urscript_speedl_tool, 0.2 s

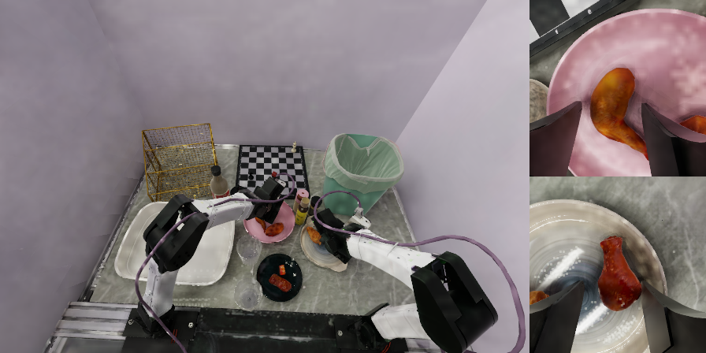R 282 780 320, 46 78 43, 68 0 -73, 58. L 13 780 457, 15 81 57, 88 14 -45, 62. Camera 809, 2 77 63, 100 -3 0

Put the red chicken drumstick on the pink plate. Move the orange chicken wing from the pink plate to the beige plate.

speedl(in_tool([0.002, 0.002, -0.002, 0.00, 0.00, 0.00]), a=5) # right
rq_move(80) # right
speedl(in_tool([-0.011, -0.001, 0.005, -0.01, -0.04, 0.02]), a=5) # left
rq_move(71) # left
